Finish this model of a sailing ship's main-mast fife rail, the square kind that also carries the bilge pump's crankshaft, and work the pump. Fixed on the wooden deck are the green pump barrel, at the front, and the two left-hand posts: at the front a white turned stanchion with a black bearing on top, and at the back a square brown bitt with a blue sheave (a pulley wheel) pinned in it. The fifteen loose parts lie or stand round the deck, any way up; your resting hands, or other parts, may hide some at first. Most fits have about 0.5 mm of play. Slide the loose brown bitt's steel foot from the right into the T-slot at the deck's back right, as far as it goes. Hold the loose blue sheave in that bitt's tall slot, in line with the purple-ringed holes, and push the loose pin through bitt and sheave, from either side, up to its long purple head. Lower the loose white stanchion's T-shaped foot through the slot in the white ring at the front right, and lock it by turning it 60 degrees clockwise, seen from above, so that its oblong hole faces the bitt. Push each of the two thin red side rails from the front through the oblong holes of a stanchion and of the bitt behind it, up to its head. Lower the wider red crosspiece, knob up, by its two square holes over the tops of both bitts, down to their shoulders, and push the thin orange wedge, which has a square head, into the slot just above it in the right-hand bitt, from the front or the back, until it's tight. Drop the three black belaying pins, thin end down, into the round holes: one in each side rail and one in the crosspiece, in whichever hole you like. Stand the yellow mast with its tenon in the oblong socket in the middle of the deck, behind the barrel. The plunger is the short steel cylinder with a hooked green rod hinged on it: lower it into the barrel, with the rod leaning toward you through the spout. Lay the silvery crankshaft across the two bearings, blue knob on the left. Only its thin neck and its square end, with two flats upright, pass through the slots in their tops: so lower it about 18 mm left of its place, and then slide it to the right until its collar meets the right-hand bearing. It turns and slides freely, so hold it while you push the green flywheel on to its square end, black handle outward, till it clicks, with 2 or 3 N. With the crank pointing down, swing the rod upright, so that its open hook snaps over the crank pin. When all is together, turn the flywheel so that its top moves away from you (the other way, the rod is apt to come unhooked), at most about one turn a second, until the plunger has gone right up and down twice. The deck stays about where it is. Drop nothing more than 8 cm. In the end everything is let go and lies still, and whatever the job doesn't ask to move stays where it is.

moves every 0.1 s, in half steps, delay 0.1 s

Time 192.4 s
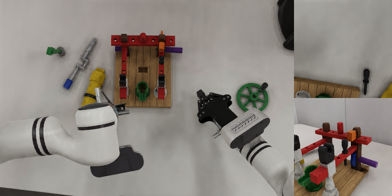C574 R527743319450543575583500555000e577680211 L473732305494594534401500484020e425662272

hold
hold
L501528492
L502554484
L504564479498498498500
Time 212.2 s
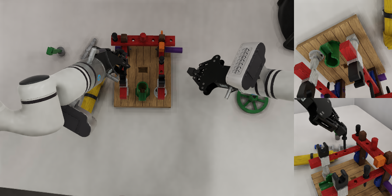C574 R520730327429562535544500590000e589656251 L481721335532577555414499551011e405648273

L504498500
L504498500
hold
hold
hold
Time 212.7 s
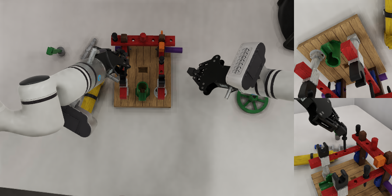C574 R520730327429562535544500590000e589656251 L482721335533577555414499552011e405648273

hold
L500504500
L500506500
L498508500
L498510500
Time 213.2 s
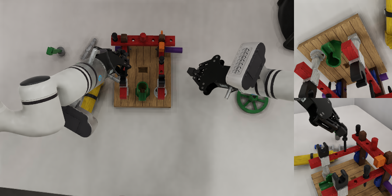C574 R520730327429562535544500590000e589656251 L482721335533577555414499552011e405648272

L498510500
L500510498498500502490
L500510498
L500510500
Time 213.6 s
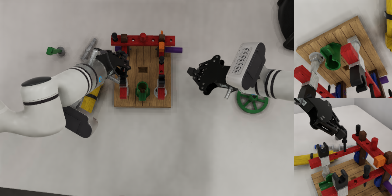C574 R520730327429562535544500590000e589656251 L482723335532577555414499552011e405649272

L500508500
hold
hold
hold
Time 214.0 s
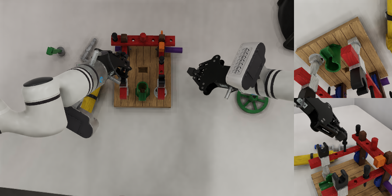C574 R520730327429562535544500590000e589656251 L482724335532577555414499552011e406650272

L498510500
L498516500
L500516500
L500514500
L500514498
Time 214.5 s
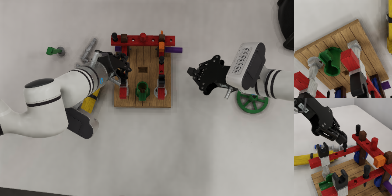C574 R520730327429562535544500590000e589656251 L482727335532577555414499552011e406651272

L500514498
L500508500
L500506500
L498508500
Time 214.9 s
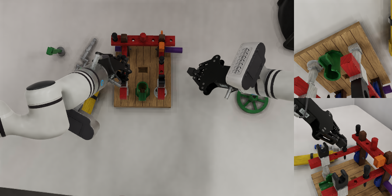C574 R520730327429562535544500590000e589656251 L482729335532577555414499552011e407652271

L500506500
hold
hold
hold
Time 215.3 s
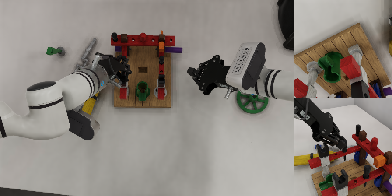C574 R520730327429562535544500590000e589656251 L482730334532577555414499552011e407653271

hold
L500500500
L500500500500500500514
L500500500500500500510
L500500500500500500507
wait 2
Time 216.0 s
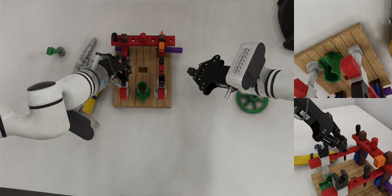C574 R520730327429562535544500590000e589657250 L482730334532577555414499552020e406652271

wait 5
R515510486502506504500 L495486494
R529522471505512508500 L493472489
R553542452505520511500 L484456484500500502500
R564548443508526515500 L478448480502502504500
R563554435508526517500 L466458488511516513500
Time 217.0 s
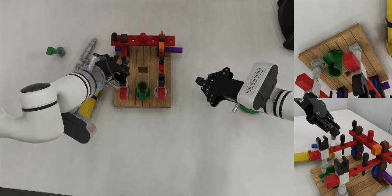C574 R527734321429555545552498585000e592663239 L481723331533577554415499553020e403649271

R557550435506524517500 L453474493517528522500
R540540447504520516500 L441482492524536532500
R530528460504516514500 L443478490528542535500e455464475
R512512481501508508500 L444486484528542537524
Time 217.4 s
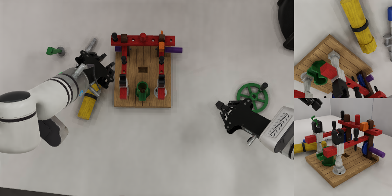C574 R539743310432545558564498576000e590672222 L472717329532575558432476569020e396641269

R501506492 L446494482528540537524
L451500477528542537515
L455502477528542537500
L461508472526542539500e466534431
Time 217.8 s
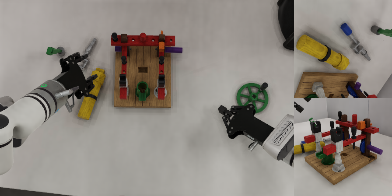C574 R540744309433543560566500575000e588673220 L463716324531571563467445577043e389638261

L462512470527540541500e469590379
L463526460524534538500
L465532456522532536500
L473530457520532536500
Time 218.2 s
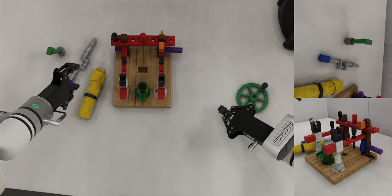C574 R540744309433543560566500575000e588673220 L455718319530566569514425565044e385652239

L475528458522532538500
L478526460524532538500e554546367
L478530460522530538500
L482530464522530540500
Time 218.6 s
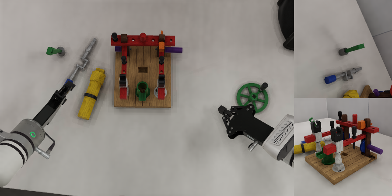C574 R539744309433544560566500575000e588673220 L450723312529562573554426541044e392663212

L484528468525532544500
L490530467525530542500
L495532468525530544500
L501534470523528542500
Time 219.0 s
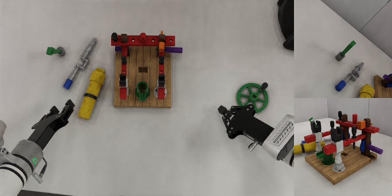C574 R539744309433544560566500575000e588673220 L448729305528558577584446510044e402665196

L505532473522526540500
L508526481520520532500
L510522485513514523500
L513518489510512521500
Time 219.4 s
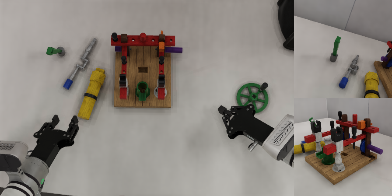C574 R539744309433544560566500575000e588673220 L449736300527554580595472487044e411666189

L513518491510512519500
L513518491510512517500
L511518491510512519500
L513518493510510519500
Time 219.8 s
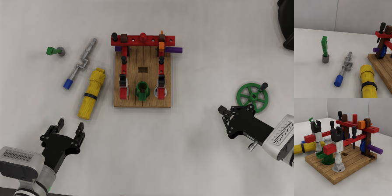C574 R539744309433544560566500575000e588673220 L451740298527552581596489475044e416668188

L513516493510510517500
L508508495505504510500
hold
hold
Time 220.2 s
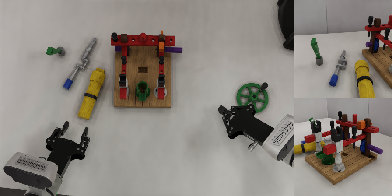C574 R539744309433544560566500575000e588673220 L453743297526550582595500470044e420669187

hold
hold
L504506522
L511512543
L520514552
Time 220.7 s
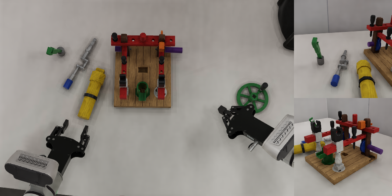C574 R539744309433544560566500575000e588673220 L453744299526551582595500470044e420671189

L519514548502502498500
L516512538e498522538
L511504523
L508508515
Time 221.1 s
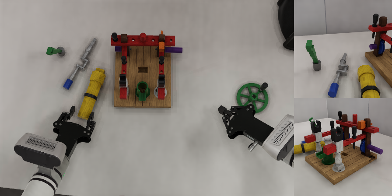C574 R539744309433544560566500575000e588673220 L456747308527550582595500469044e422676197

L504516514
L506512515
L507508513
L505508511
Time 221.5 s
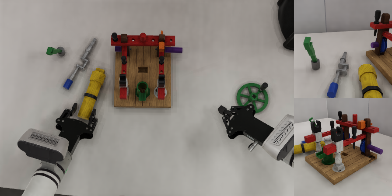C574 R539744309433544560566500575000e588673220 L457749310527550582595500469044e422677200

L503504508
L503502508
L505506508e491504513
L505508508e490504517
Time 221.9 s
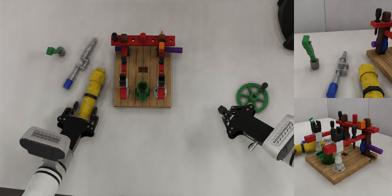C574 R539744309433544560566500575000e588673220 L457751311527550582595501469044e423678201

L503504508
L500502504
hold
L500500500500500500460
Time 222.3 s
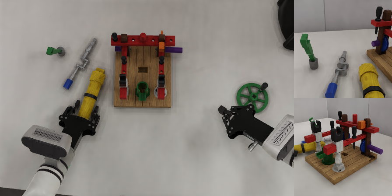C574 R539744309433544560566500575000e588673220 L458752312527550582595500469044e422679203

L500500500500500500460
L500500500500500500470
L500500500500500500471
L500500500500500500471
L500500500500500500471
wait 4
L500488502
L500476502
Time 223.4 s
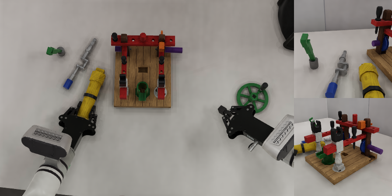C574 R539744309433544560566500575000e588673220 L458752312527550582595500469030e421679203

L496462500500506504490
L494456499501510506490
L486456504503516512490
L484464502502520514490
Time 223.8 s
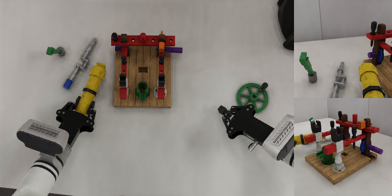C574 R539744309433544560566500575000e588673220 L458743313530550581593502464030e418676201

L486464504502522514490
L489462505504524514490
L489462505504524516490
L489462507506524517490
